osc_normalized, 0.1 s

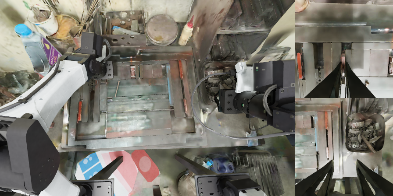R 307 -237 158, 40 0 -92, 1 -100 0, 54. L 470 196 32, 35 1 -94, 2 -100 0, 9. Camera 194 29 605, 26 -2 -97, -4 -100 1

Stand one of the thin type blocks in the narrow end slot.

[0.000, 0.000, 0.000, 0.000, 0.000, 0.000, -0.12, 0.000, 0.000, 0.000, -0.007, -0.001, -0.008, 0.54]
